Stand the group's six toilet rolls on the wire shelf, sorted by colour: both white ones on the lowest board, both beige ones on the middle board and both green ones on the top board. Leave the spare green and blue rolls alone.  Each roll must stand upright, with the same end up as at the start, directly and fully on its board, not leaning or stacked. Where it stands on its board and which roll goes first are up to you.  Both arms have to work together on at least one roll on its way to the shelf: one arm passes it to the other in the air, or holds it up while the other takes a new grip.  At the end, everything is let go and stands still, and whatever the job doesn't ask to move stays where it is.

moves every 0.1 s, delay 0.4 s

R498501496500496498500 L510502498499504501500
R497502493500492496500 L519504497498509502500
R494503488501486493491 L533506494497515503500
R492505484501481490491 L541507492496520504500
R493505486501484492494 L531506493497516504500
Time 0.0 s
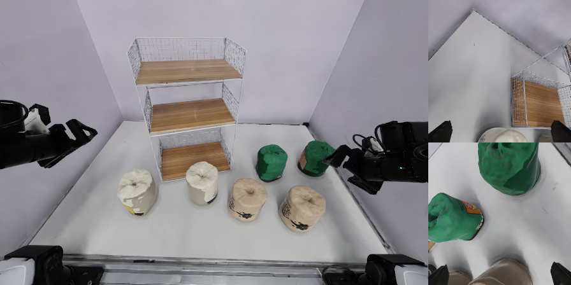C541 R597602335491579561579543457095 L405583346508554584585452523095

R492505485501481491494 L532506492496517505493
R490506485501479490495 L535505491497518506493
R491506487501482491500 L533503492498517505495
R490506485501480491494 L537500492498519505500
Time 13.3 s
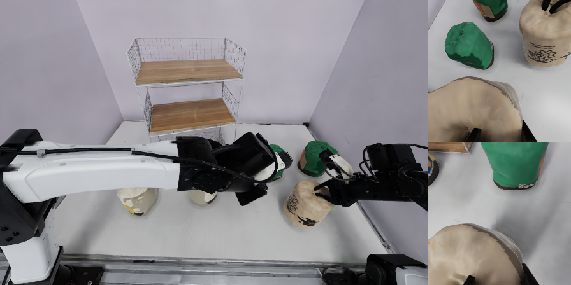C541 R580613325456577546586521546035 L532597320556570544535529411032

L454483510494492502500
L461488508494493502500
L462484506496494502500
L463481504498495503500
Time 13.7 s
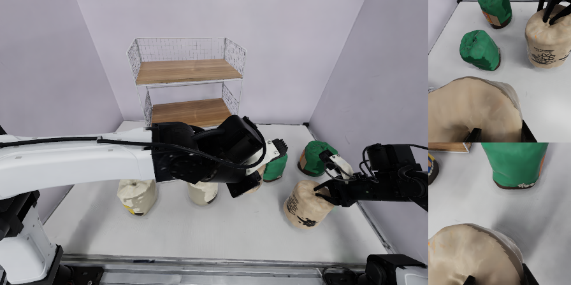C541 R580613325456577546586521546035 L526587320558567546536530411032

L459480504500495505500
L464482505500495505500
L462479508502494505500
L461476510504494506500
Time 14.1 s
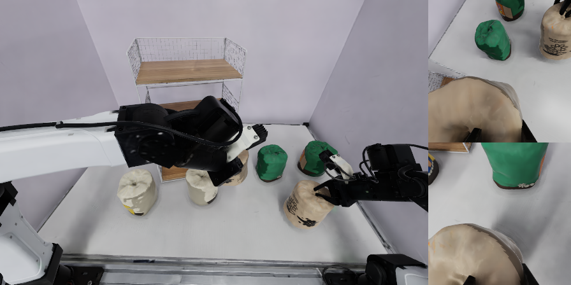C541 R580613325456577546586521546035 L515581323554569548541527413032

L458471511506493506500
L464470511506494504500
L463467513508493504500
L461468516508493506500
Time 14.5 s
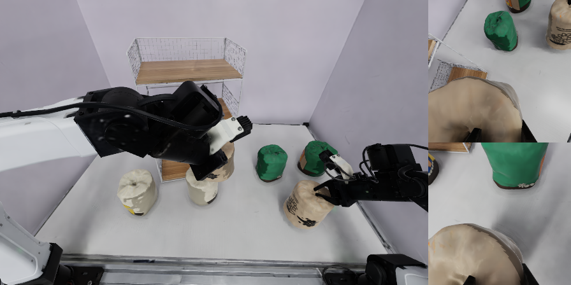C541 R580613325456577546586521546035 L505576323550571549543529415032

L457469520509492508500
L463475518508493508500
R490500501499496500500 L473482513506496506500
R479500501498491500500 L484489507504498505500
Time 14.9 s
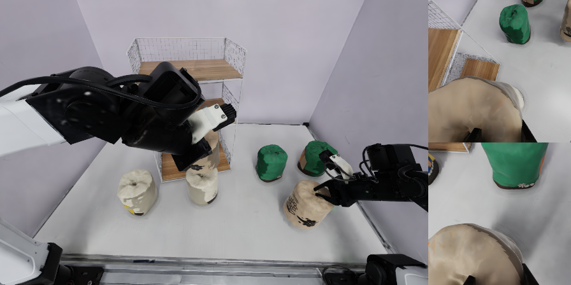C541 R580613325456577546586521546035 L496569325545571555547533418032

R465500503497486501500 L491494505503500504500
R456496506498483501500 L494494505503500503500
R460490510501486501500 L495494505503500502500
R458484513504487502500 L495494505503499502500
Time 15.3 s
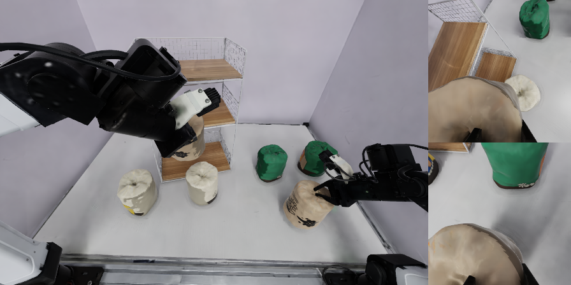C541 R580613324456577545585522547035 L488563329538569561551540423031

R457481514506488502500 L495494505502499502500
R452483514505487502500 L496495504
R464485513505491502500 L499498503
R464486513505492502500 L501503501
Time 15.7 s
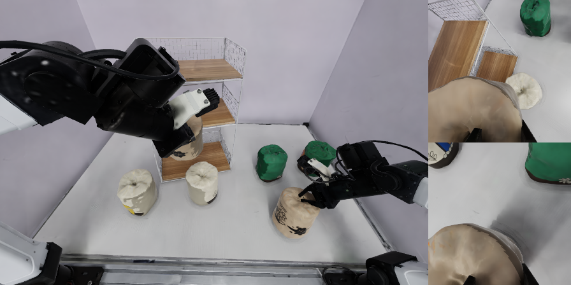C541 R568618323450581529576526559035 L487563329537569561549541423031

R462485513506492502500 L502505500
R451485512506490502500 L502504500
R461485512506493503500 L503504500
R462486512507494503500 L503504500
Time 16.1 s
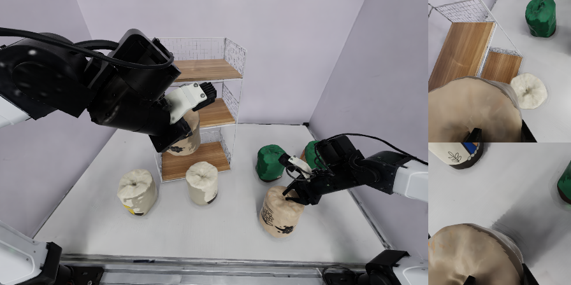C541 R556617324446581522568527568035 L485561330537568563550543425031

R460486513507495503500 L503504500
R452486512507493503500 L503503500
R461486511506495503500 L502502500
R467488512507497503500
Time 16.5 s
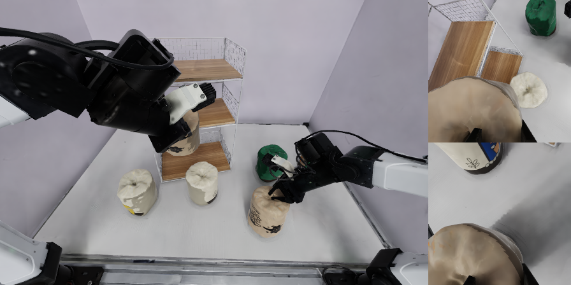C541 R545618324445582516561526575035 L485561330536568563550543425031

R471488512507499503500
R469490511506498503500
R472489510506498503500
R480492510505499503500
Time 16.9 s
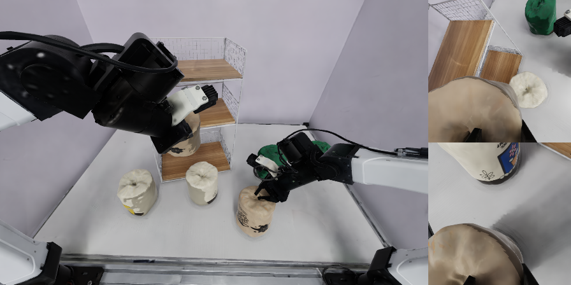C541 R535618325444582513556525579035 L486562330536569563549543425031

R486493509506500503500
R488494509505500504500
R490493507505500504500
R491497505504500503500
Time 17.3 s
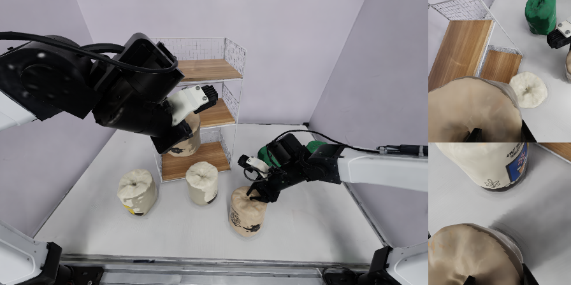C541 R529620326445582514554523581035 L486562330535569563549543425031

R493501503503500502500
R494505502
R495506501
R495503502
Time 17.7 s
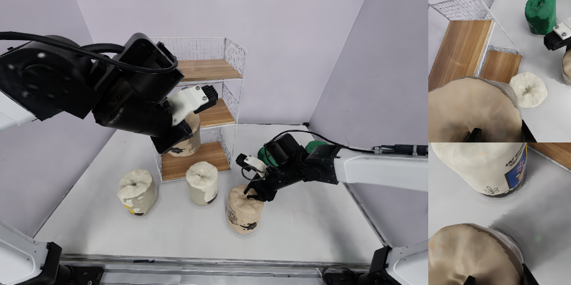C541 R527620327444581516555522581035 L486562330535569563549543425031

R496502501
R496502500
R497502500
R497502500
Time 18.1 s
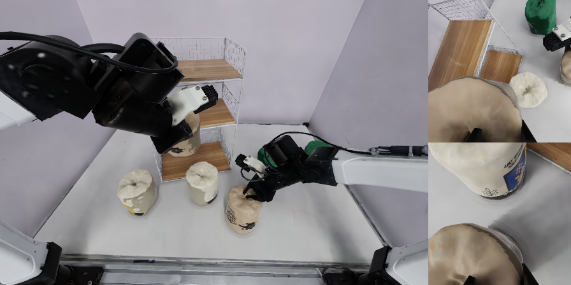C541 R527621328443581517555522581035 L486562330535569563549543425031

R497502500
R497502500
R498502499
R499502499
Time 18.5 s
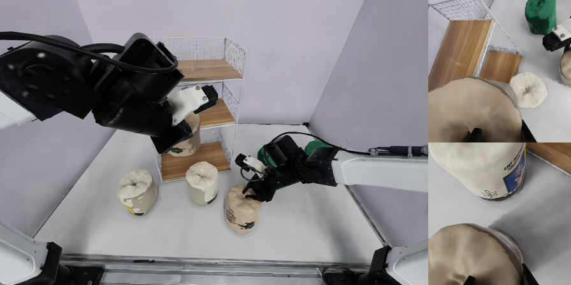C541 R527621328443580517555522581035 L486562330535569563549543425031

R500502499
R501502499
R501502499
R501502499500499499514
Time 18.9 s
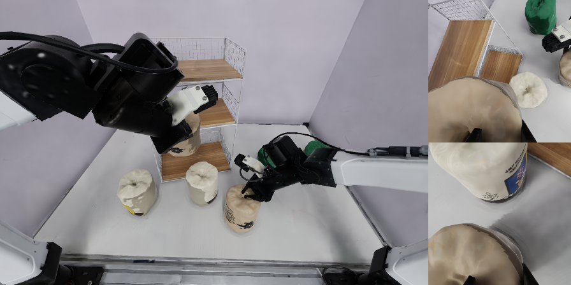C541 R526621328442580518554521581035 L486562330535569563549543425031

R501501499499499499509
R502501499500499500512
R502499499
R503498499500500500507
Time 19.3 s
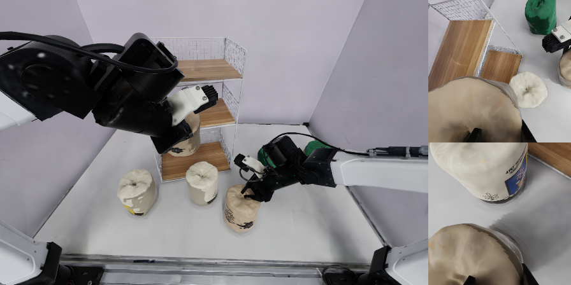C541 R526621328442580518554521581037 L486562330535569563549543425031

R503498499
R510487497
R518475494
R526464492
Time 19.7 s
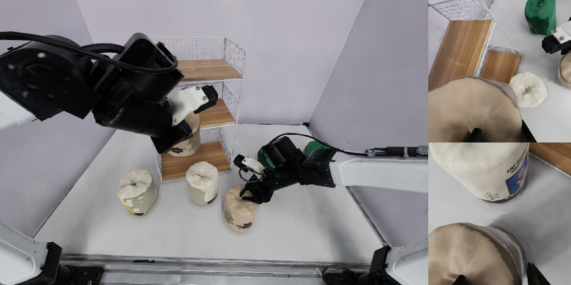C541 R525622328442580518554521581050 L486562330536569563549543425031

R530454491
R521453494507500502500
R510458494513500503500
R495464495520500505500
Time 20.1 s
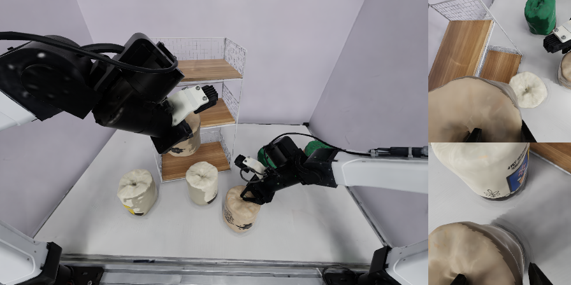C541 R527620327443580517554521581053 L486562330536569563549543425031

R487468497524501505500
R476471499527502508505
R470468506528505511505
R464463510529508515505
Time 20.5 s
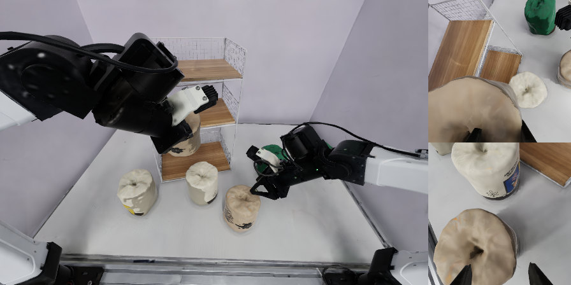C541 R532609325441577523554517582053 L486562330536569563549543425031

R461457512528510518500
R471460514522510517500
R471461514519512519500
R469463513518514520500
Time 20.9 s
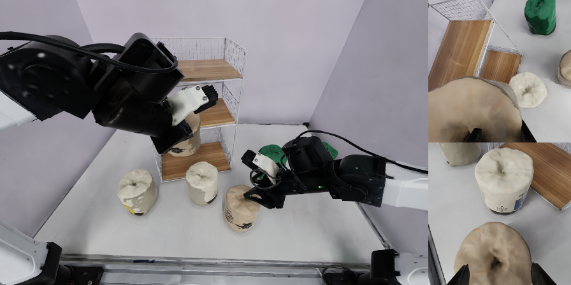C541 R525605321437569536550500587058 L486562330536569563549543425031

R473468509514512517500
R470465507513513520505
R471460509513516524505
R477463508511514522500
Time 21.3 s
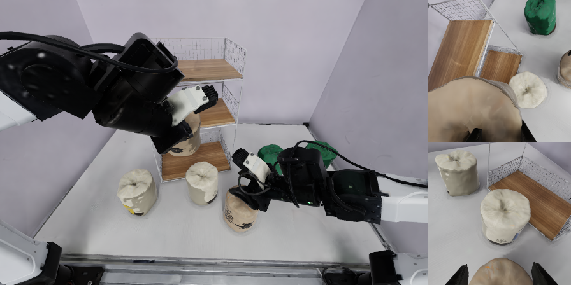C541 R515598321431552551554488584059 L486562330536569563549543425031

R475462506510515524500
R476456508509517528500
R472452506508518532500
R469450504507518534500
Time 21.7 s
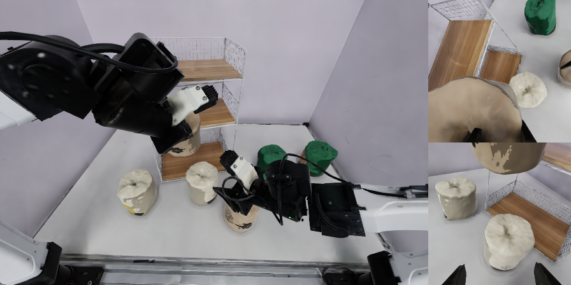C541 R504594320430537561560485578064 L486562330536569563549543425031

R473444506505519537500
R479443508504519538500
R489451508502516532500
R494457509500514529500
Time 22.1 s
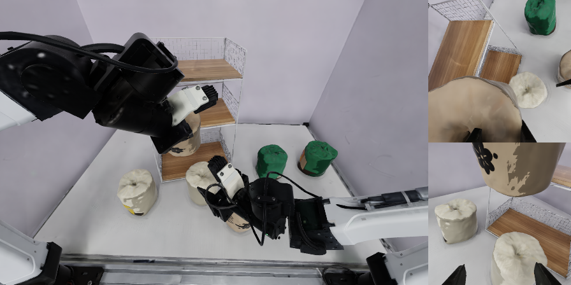C541 R495593319432522570570489571064 L486562330536569563549543425031

R496462509499513527500
R494465508499512526500
R495472505499509521500
R498477506499508519500
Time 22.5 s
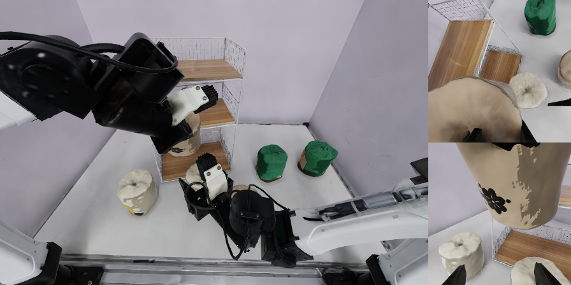C541 R486586319439503579579503561064 L486562330536569563549543425031

R499477507499507519500
R497477508499508519500
R496479508499508519500
R497481507499507517500
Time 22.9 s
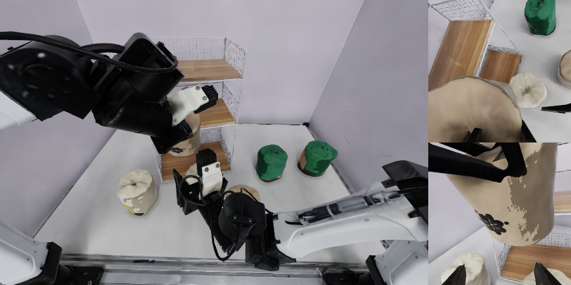C541 R484581320447493584583516554064 L486562330536569563549543425031

R500482505499504513500
R502483502499502510500
R502483501499501508500
R501484501499501507500
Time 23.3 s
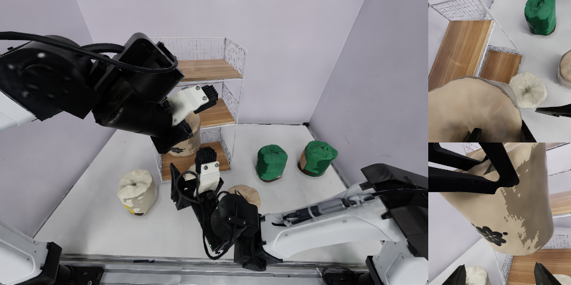C541 R482580322454487588584526548064 L486562330536569563549543425031

R501484501499501506500
R500486501500501506500
R501490500500500504500
R501494500
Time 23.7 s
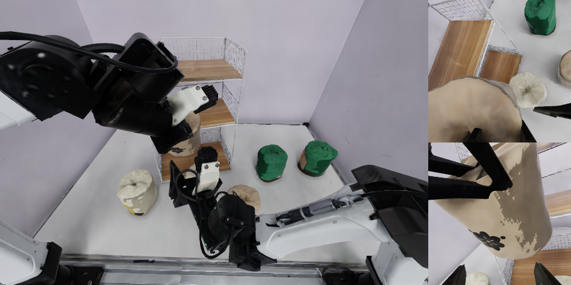C541 R482579323456486589583531546064 L486562330536569563549543425031

R501497499
R501498499
R501497499
R501498500
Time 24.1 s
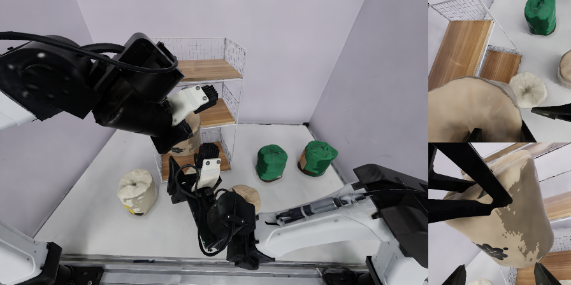C541 R482576323458484589582535545064 L486562330536569563549543425031

R501498500
R500498499
R501498500
R500498500
R500498500
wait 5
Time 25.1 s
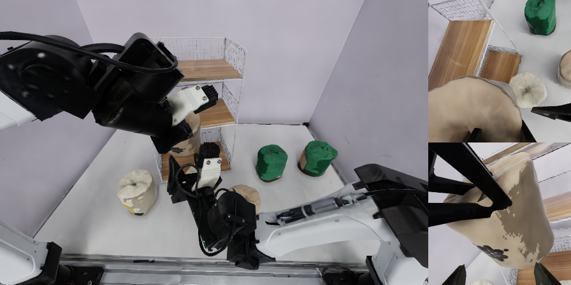C541 R482575323458483589582536545064 L486562330536569563549543425031

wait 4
R497500509 L497498509501500499500
R494500518 L494497518
R492500526 L492496526502500498500
R490502532 L491496529
R489508536 L493497528
R486514535500500496500 L495499527
R484521534499499495500 L497499528500503501500
R483525534499499494500 L499499529500503501500
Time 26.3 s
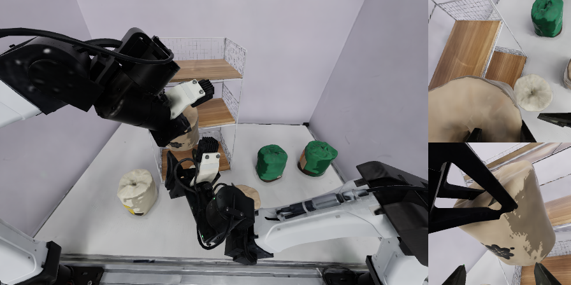C541 R481572326458482589581537546064 L484561336535568564552543426031

R483524534499499494500 L501501530500503501500
R484521535499500495500 L503507530499504502500
R484520535499500495500 L503511525500503502500
R485521535498499495500 L505512518500503501500
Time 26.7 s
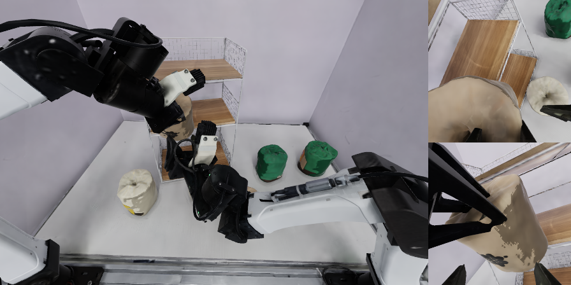C541 R479569335459480589580538546064 L479558344536567566553543427031

R488522526498499495500 L508512509499504501500
R491524518498499496500 L508514505499504502500
R493524510498500496500 L507515503498503503514
R493523508498500496500 L506515503498502503510
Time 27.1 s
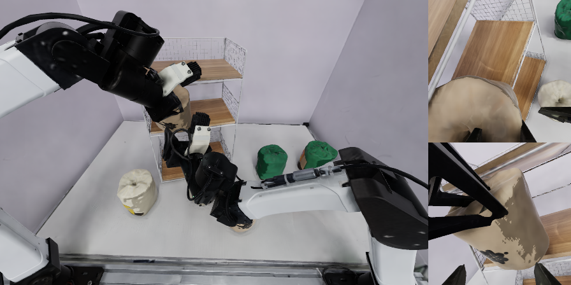C541 R476569344459480589581537546064 L477558352535566566554543428031

R495521508498500497500 L505515502498501503509
R495519508499500497500 L505516500497501503500
R497517507 L501508493497501504505
R499512506 L498499487496501504500
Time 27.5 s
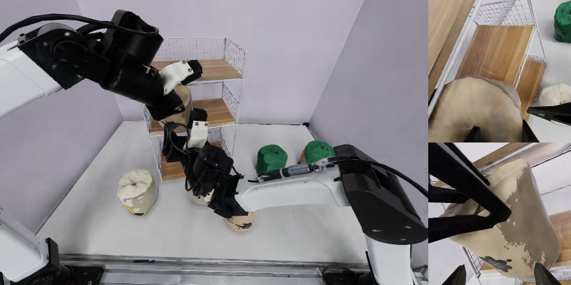C541 R475570348458481589581536546064 L478557353538565566553543427034

R501504504 L492496475498501503508
R502498502 L487496463501500502506
R502498502 L485505462500500503500
R500497506 L480504459502498501508
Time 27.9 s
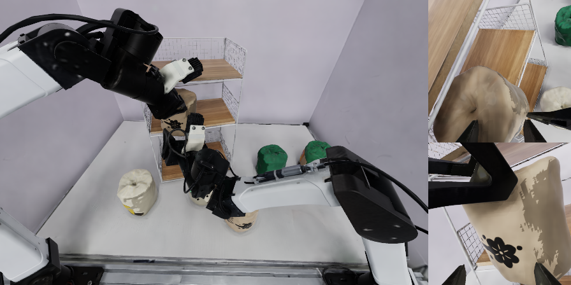C541 R473575349457483589582534546064 L479556353539564567553544427045

R498496511 L479499462504496499508
R495495515 L480503460504496499505
R495498512 L485504471502496500500
R494500510499500498500 L485503474503495499507
